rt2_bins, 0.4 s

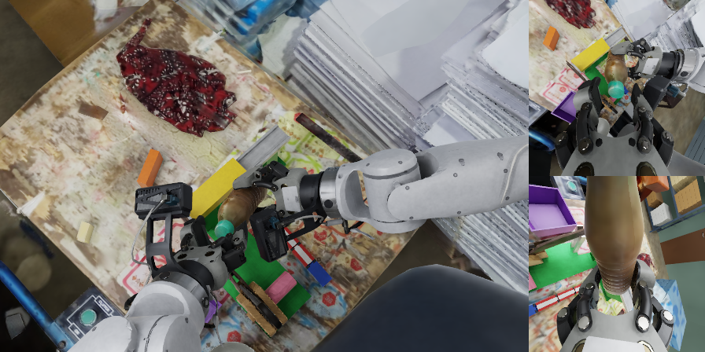R 411 -105 198, 63 60 -48, 74 -28 62, 52. L 365 -37 281, 35 -63 -69, -57 -73 38, 48. Camera 205 23 998, 25 -21 -95, -64 -77 0

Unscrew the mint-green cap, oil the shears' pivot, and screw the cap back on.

0 128 128 128 128 128 128 232 128 128 128 128 128 128 255
